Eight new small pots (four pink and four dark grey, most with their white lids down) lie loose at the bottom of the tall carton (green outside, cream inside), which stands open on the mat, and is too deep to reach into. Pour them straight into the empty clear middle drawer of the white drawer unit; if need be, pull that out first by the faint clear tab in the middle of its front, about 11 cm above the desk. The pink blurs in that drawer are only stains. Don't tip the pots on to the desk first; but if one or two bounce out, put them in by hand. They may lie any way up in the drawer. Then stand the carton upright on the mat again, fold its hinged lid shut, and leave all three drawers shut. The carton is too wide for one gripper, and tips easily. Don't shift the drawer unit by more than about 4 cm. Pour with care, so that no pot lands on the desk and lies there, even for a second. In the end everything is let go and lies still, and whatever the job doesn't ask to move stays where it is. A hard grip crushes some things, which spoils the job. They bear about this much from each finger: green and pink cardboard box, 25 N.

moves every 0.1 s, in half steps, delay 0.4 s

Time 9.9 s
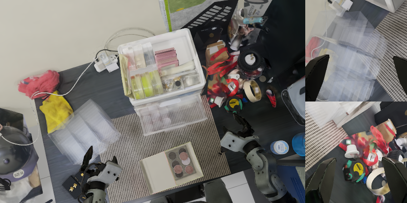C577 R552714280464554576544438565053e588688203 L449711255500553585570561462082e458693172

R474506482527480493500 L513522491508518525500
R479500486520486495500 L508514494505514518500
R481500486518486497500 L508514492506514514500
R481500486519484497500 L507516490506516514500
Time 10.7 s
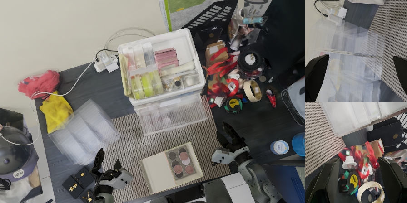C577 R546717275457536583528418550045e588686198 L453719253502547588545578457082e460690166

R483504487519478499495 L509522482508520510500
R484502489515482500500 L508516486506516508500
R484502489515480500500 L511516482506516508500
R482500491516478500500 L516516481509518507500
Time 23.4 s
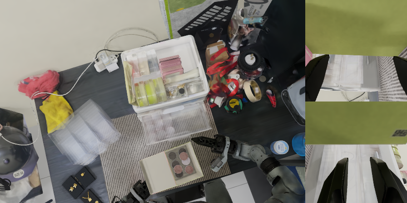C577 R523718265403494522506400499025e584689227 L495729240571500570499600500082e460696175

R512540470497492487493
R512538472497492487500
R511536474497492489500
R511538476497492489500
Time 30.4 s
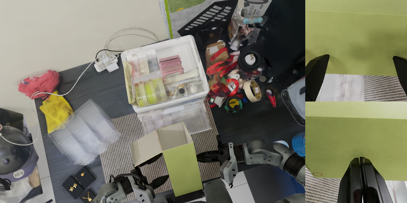C577 R521699250404525490476440576000e595664231 L500700245588523542521561424082e443679183

R488470507456510502500 L504472507461502483500
R488470507458508501500 L504472507461502483500
R487468509458508503500 L504474509461502485500
R487466509458510503500 L504472509461502485500
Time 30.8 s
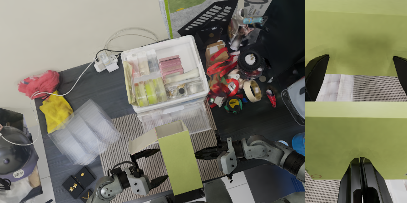C577 R520697251404527487477460589000e595662233 L499698246590526536524541412082e441676187

R486464513458510503500 L503470513461502485500
R483462516458510503500 L502470517461502483500
R482460520462508504500 L500470521463502484500
R482458520465506505500 L500470521467502485500
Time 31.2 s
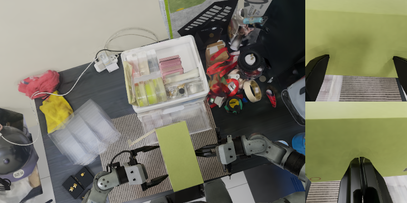C577 R520694253405527487484488598000e595659233 L499695248592527529527511404082e440674191

R483456518469506506500 L501470519468504487500
R483456518469506506500 L501470519469502485500
R483458516469504506500 L502470515469502485500
R484458514469502506500 L503472513471502486500
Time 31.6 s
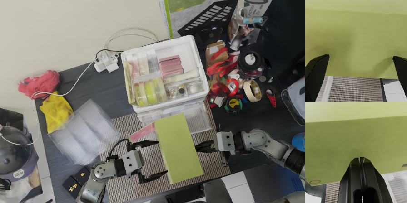C577 R520692257405528488491514599000e594656234 L498692251594527522527486405082e440673197

R484460512469502506500 L503472511470504488500
R485460510470502504500 L504472509471504486500
R483460508472502505500 L504474507471504486500
R483462508472502505500 L504474507473502486500
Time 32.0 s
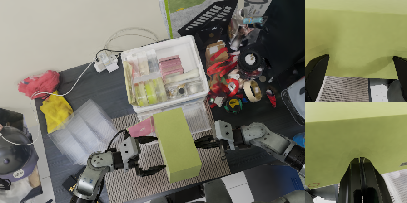C577 R519689259405529487497534594000e593655236 L497689254595526517526465410082e440672203

R484466504481500507500 L505474505484502489500
R485470502491498510500 L505478504496502493500
R487472501499496510500 L507480504504504493500
R487472503503496511500 L507480506508502494500
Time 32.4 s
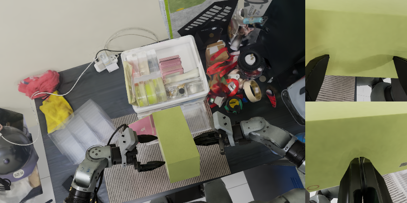C577 R518687261406530485502551586000e592655238 L497687255596524512523447419082e441672207

R487472503503496511500 L507478506507502496500
R485472502505498512500 L505478504507502496500
R485474500505498512500 L505478504507502496500
R485472500505498512500 L505478504509502496500
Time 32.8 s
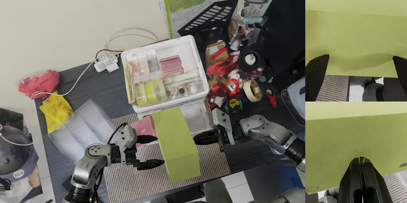C577 R518686261406530483504558582000e592655238 L497687255597523510522440423082e441672209

R487472501503496511500 L507478504509502496500
R487474501503496511500 L507478506510502494500
R487474501503496511500 L507478506508502494500
R487474501503496511500 L505478505508502494500
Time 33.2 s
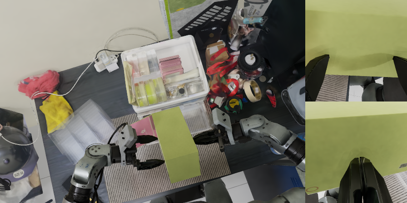C577 R518686261406530483504557582000e592655238 L497687255597523510522440423082e441672209

R487474501503498511500 L505478505508502494500
R488480499519496514500 L505484504523502498500
R488484497534494518500 L506488500539502502500
R490490491547490517500 L507492496552502508500
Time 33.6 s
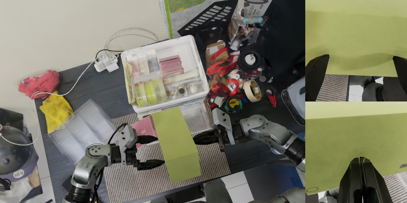C577 R518686261406529483503558582000e592655238 L497687255597523510522440423082e441672208

R491492489552490516500 L507492496556502509500
R492496485552488516500 L508492492557502510500
R495498482554488515500 L509494490557502510500
R493492488538490513500 L507486496544502506500
R494492486536490512500 L508486494542502505500
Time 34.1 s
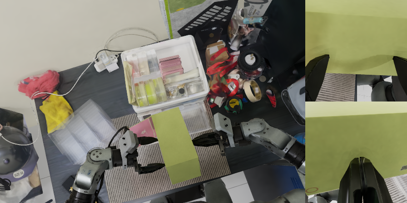C577 R518688260405527485499545589000e593656237 L497689253596525513524452415082e441673205

R494496484539490511500 L509490490544502506500
R494498484533490509500 L509490490538502504500
R494496486537488510500 L508488494544502506500
R494496486540488511500 L506490493548502507500
